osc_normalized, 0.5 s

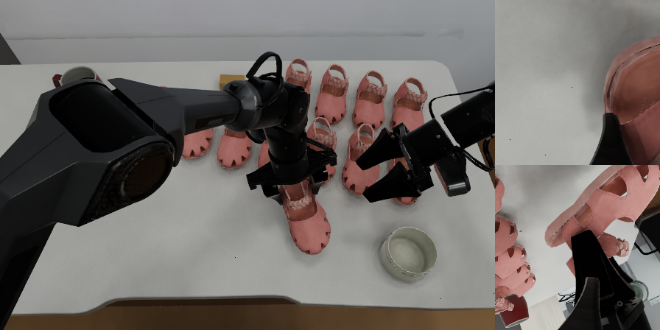R 282 -173 184, -18 74 -65, -91 13 40, 75. L 303 -70 103, -8 -22 -97, 19 -96 20, 55. Camera -8 24 712, 52 -1 -86, -3 -100 0

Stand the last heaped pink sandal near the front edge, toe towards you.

[-0.026, -0.111, 0.061, -0.091, -0.388, 0.382, -0.65, -0.083, -0.053, -0.281, 0.186, 0.178, 0.003, 0.70]
